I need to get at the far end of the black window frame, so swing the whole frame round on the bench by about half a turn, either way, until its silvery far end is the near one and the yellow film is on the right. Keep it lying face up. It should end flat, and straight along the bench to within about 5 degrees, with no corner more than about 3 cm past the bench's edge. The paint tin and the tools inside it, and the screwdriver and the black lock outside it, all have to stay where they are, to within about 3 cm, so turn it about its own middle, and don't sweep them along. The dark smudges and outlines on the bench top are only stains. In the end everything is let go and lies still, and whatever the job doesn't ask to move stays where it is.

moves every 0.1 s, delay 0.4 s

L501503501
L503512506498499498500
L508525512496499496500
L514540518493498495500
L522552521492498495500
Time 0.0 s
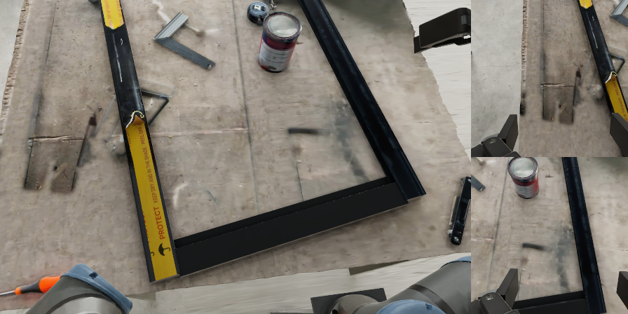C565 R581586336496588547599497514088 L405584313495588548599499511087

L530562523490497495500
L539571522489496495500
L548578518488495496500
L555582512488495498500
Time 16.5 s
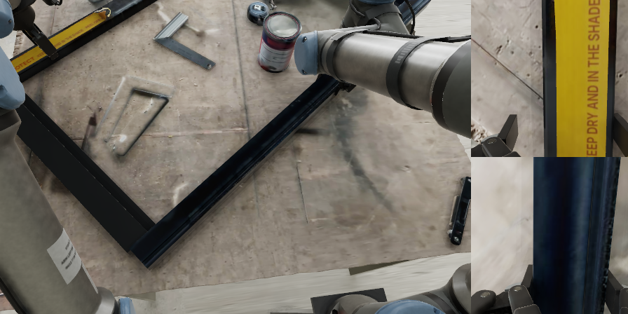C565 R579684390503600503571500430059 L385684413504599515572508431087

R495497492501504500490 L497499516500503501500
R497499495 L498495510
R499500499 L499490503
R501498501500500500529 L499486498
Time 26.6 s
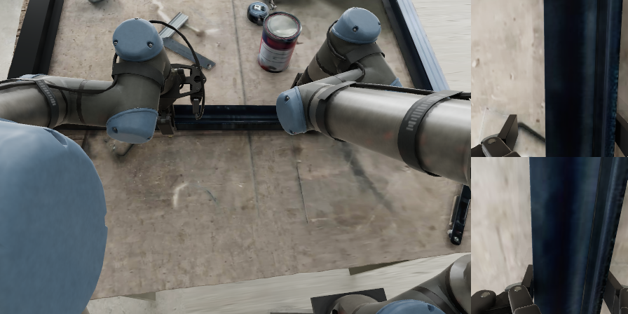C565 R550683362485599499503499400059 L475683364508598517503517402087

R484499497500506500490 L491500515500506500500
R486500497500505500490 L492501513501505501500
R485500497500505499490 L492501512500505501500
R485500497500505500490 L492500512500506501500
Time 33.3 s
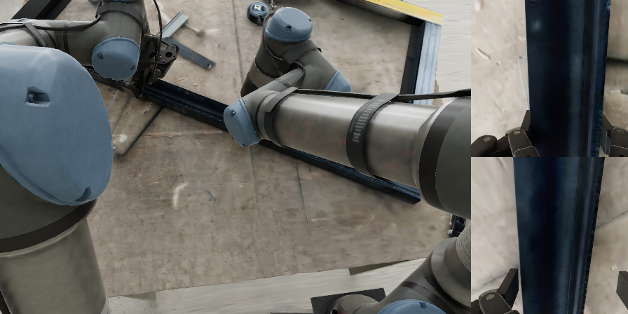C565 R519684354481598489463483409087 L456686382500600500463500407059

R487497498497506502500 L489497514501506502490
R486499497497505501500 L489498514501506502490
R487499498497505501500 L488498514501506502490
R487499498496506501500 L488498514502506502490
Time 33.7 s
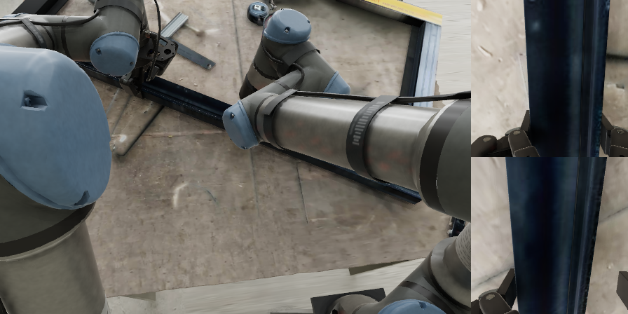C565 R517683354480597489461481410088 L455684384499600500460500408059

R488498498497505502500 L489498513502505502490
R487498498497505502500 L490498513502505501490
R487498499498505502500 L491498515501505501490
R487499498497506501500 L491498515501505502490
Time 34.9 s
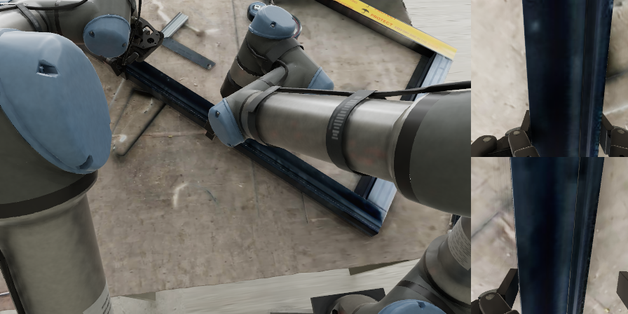C565 R503682352471594483445469422087 L445684399493600505442500419059

R484498499498506502500 L491497516502506502490
R484498498497506502500 L491497516502506502490
R488499499498505502500 L493498513502505502490
R487499498498505502500 L493498513502505501490
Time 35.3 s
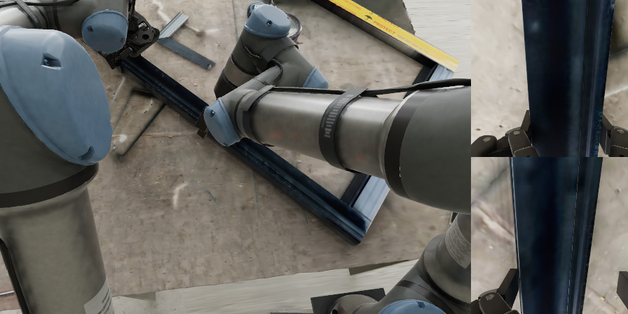C565 R498681352467593482440465428088 L441684403492599507437500423059

R485499499498505502500 L493497514502505501490
R483499497497506503500 L492497515502506501490
R483498497497506503500 L492497515502506502490
R482498497497506503500 L491497516502506502490
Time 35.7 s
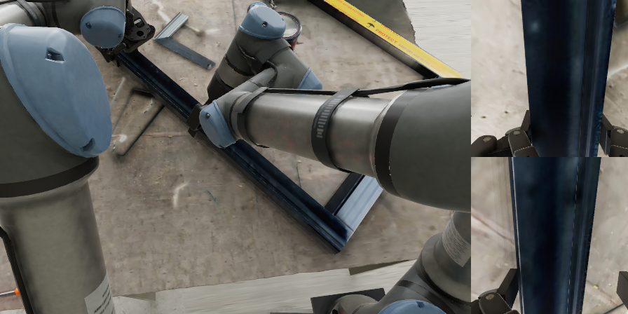C565 R494681352464592482436462433087 L439684408490599509431500427059

R483499497497506502500 L492498516502506502490
R488499498498504502500 L494498511502504501490
R488499498499504502500 L495497511502504501490
R486499499499504503500 L495497512502505501490
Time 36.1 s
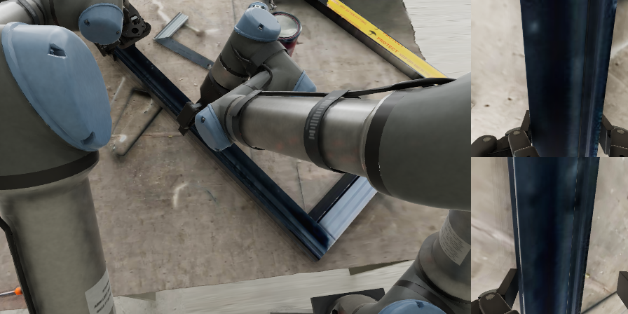C565 R488680351460590482433458439088 L436684413489599512426500433059

R482499498498506503500 L494497515502506501490
R483499498497506503500 L494497515503506501490
R483498498497506503500 L494497515503506501490
R482498498497506503500 L494497516503506502490
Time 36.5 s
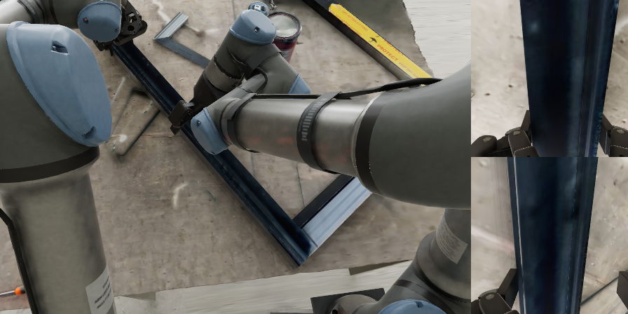C565 R483680351456588483431455444088 L434684417489598514422500437059

R486498499498504502500 L496497512502505501490
R486498499499504502500 L496497512502505501490
R486498500499504503500 L497497513502505501490
R482498501499506503500 L497497516502506501490
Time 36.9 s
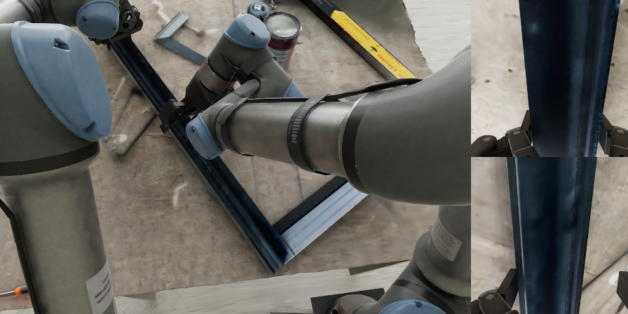C565 R477680350452586484428450451088 L432684422489598517417500444059

R483499500498506503500 L497498516502506501490
R482499500498506503500 L497497516503506501490
R482498500498506503500 L497497517503506501490
R487499500498504502500 L497497512502504501490
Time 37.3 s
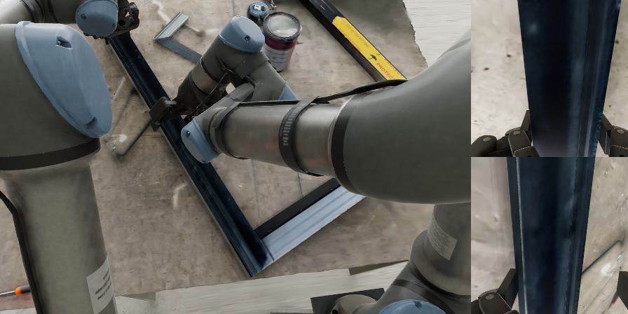C565 R472679351448584486427447456088 L431684426488597520414500449059

R487498500499504502500 L498497512502505501490
R486498501499505503500 L499497512502505501490
R482498502499506504500 L499497516503506501490
R482499501498506504500 L500497515502506500490
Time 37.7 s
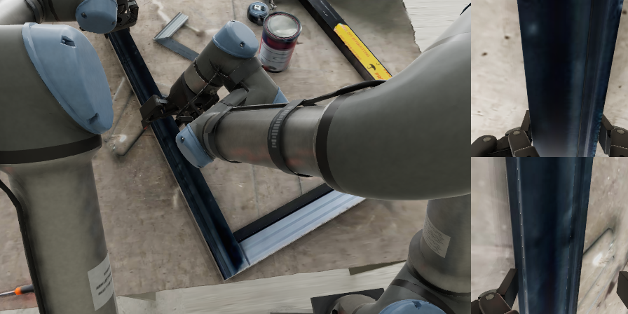C565 R466679351444582488426444463088 L430684432489597523410500456059

R482498501498506504500 L499497515503506501490
R482498501498506503500 L499496516503506501490
R487498501499504502500 L499497512502504501490
R487498502500504502500 L500497512502505500490
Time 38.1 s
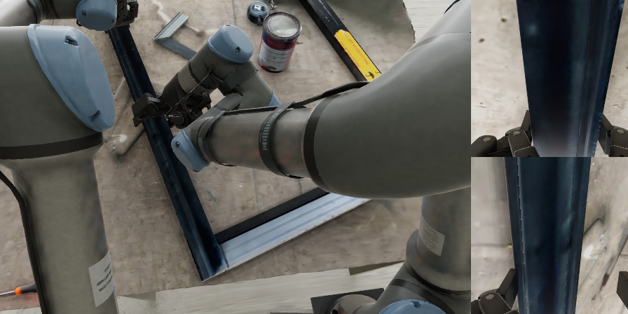C565 R462678351440580490426441469088 L429684436489596526408500461059

R485498502500504503500 L501497512502505500490
R482498503499506504500 L502497515503507500490
R482498504499506504500 L501497516503506501490
R482498503499506504500 L502497516503506501490
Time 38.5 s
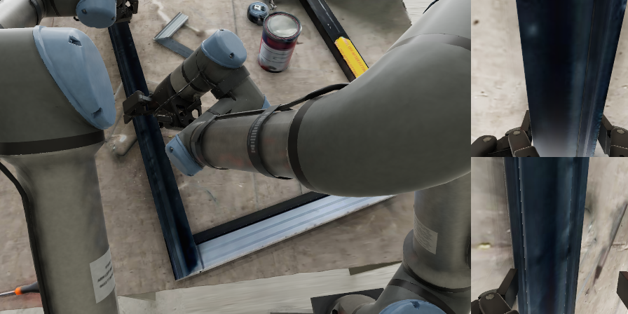C565 R457678352437578493426438475088 L429683440490595528406500467059

R483499504499506503500 L501497516503506501490
R487499501499504502500 L501497511502504500490
R487499503499504502500 L503497512502505500490
R487498506500505503500 L503496513502505500490
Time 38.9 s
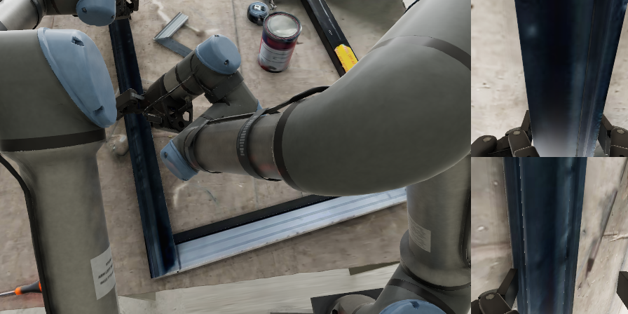C565 R451677354434575497427434481088 L429683445492595532403500475059

R484498507500506504500 L504497516502506500490
R484498507500506503500 L505497516502506500490
R484498507499505503500 L505497516502506500490
R483498507499505503500 L506497516502507500490
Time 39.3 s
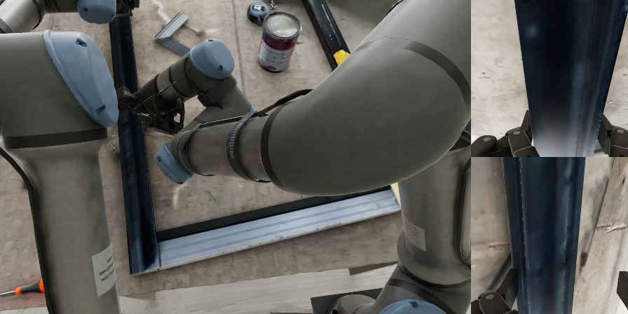C565 R446677355431573501428432486088 L430683450494594534402500481059

R488499505500504502500 L505497512502505500490
R493499503 L503498507
R498499501 L501499503
R499498500 L501497501500500500528
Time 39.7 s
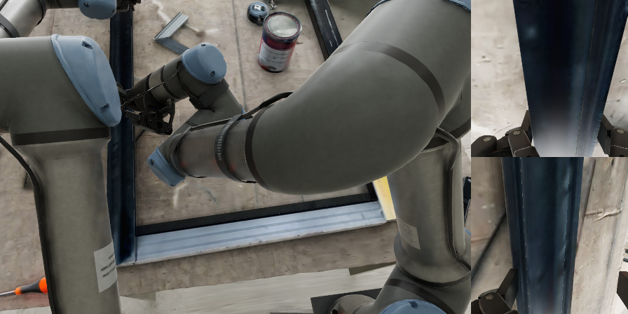C565 R441677358429570505430429492088 L431683455496593536401501488059

R500498500 L501495500500500500528
R514484498 L502476492500500500528
R529470497 L502458485501500500521
R542458496 L503444478500500500509
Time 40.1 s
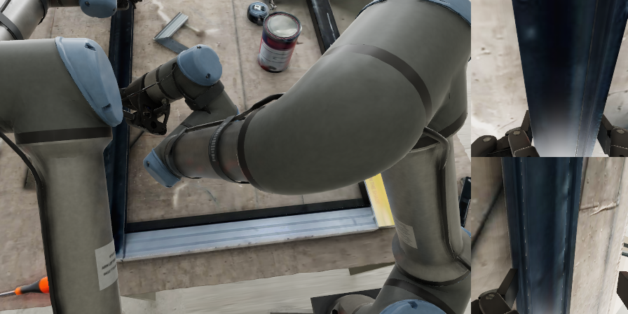C565 R439677358428570507430429493087 L432683457497593537400501491059

R544456496 L502442477
R528471497 L501461485
R511486499 L500482493
hold
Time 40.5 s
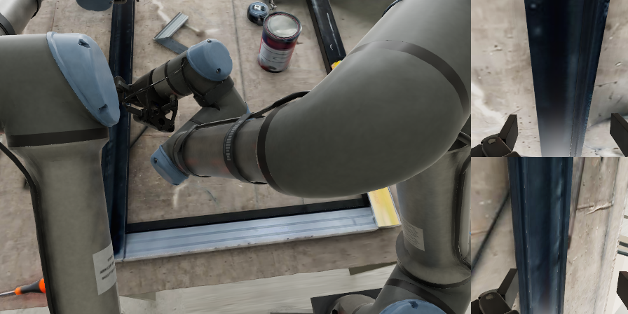C565 R448669357428570507430429493087 L432672452497593537400501491087

hold
hold
hold
hold
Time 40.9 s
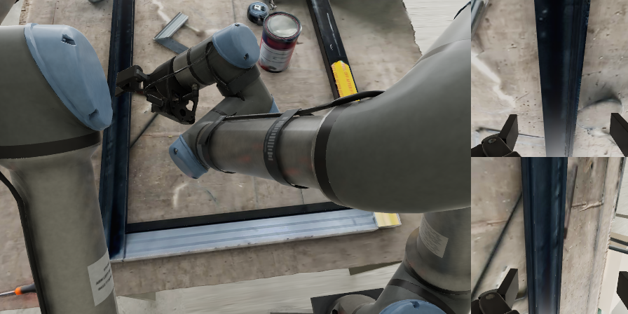C565 R455662357428569507430429493087 L433662449497593537400501491087

hold
hold
hold
hold
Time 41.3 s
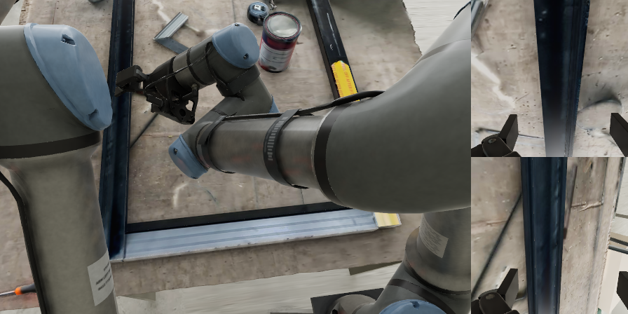C565 R455661357428569507430429493087 L433662449497593537400501491087

hold
hold
hold
hold
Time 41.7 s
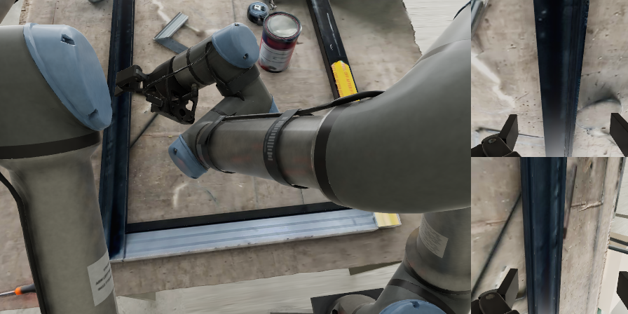C565 R455661357428569507430429493087 L432662449497593537400501491087

done
